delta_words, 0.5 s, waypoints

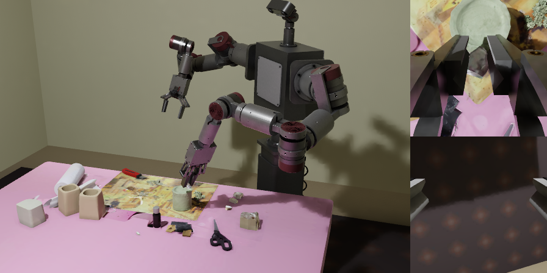R -168 725 2285, -28 95 -11, -86 -20 47, 82. L -62 747 1570, -29 88 37, 84 5 53, 16. Camera 869, 0 34 94, 100 0 0

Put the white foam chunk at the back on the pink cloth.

R left 1 tipaway 0 L right 131 down 8 near 13 tipnear 3 cw 17 tipright 6 close 5
